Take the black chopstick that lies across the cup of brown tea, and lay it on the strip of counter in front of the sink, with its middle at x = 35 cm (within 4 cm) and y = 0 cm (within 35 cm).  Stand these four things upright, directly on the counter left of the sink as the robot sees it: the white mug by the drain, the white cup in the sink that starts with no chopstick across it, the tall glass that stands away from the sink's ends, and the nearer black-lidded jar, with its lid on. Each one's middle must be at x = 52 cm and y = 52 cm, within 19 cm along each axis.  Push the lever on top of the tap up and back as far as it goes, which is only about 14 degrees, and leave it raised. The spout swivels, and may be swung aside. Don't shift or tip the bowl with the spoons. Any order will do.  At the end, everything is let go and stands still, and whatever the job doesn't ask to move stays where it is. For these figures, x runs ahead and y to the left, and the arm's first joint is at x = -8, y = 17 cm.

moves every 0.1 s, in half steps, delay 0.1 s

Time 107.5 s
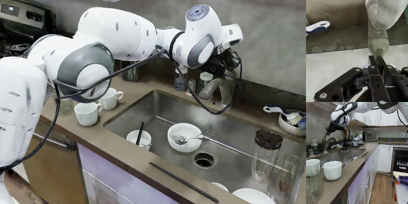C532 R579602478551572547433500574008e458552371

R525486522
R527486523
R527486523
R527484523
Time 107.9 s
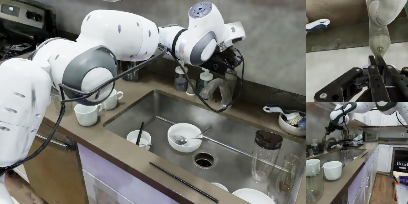C532 R581600479551572547433500574008e459554372

R523488519
R520490516
R515492513
R513494512
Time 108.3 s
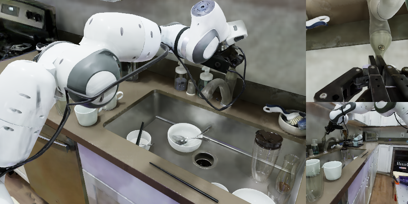C532 R583599481551572547432500574008e461556373

R513494512
R513494512
R513494512
R513494512
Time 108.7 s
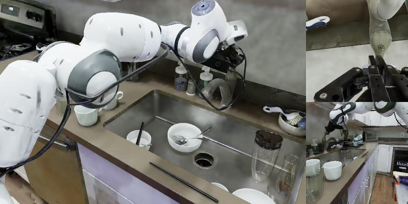C532 R583599481551573547432500574008e461556373

R513494512
R513494512
R513494512
R513494512
R513494512
R495490494
R479484479
R458478458501500498540
R437472438498500499540
R419470422495498503540
R407468412491496508540
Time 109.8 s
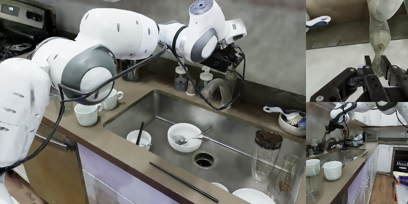C532 R580597478551572547432500574026e458552371

R402470408491494510540
R402476408488494513540
R416490423488494511539
R425494430488496511529
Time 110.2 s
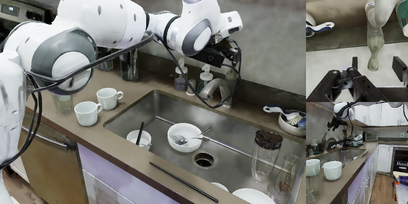C532 R571591469548575546431500572063e451542363

R433500438491496510520
R440502442491496510511
R445502448493498508500
R455504455494498507500
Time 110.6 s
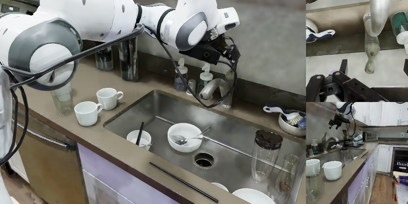C532 R565588463544578544429500570088e446537359

R458504460494498507500
R461504463494498507500
R463504464496500507500
R463502462496500505500
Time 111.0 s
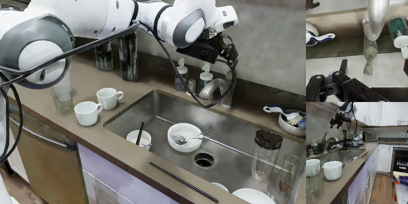C532 R562587461542580543428500570088e444535357

R463504462496500505500
R463504462494498505500
R466506467496500505500
R471506471
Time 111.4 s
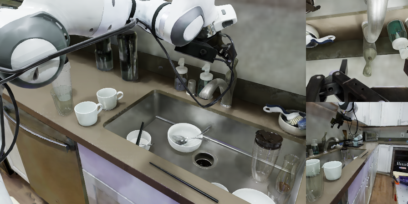C532 R560587459541581543428500569088e442534355

R474508474
R478510475
R478510477
R480510477
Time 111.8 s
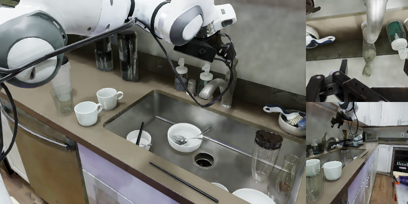C532 R559586458541581543428500569088e442534354

R481510480
R484508483
R490506491
R495504496
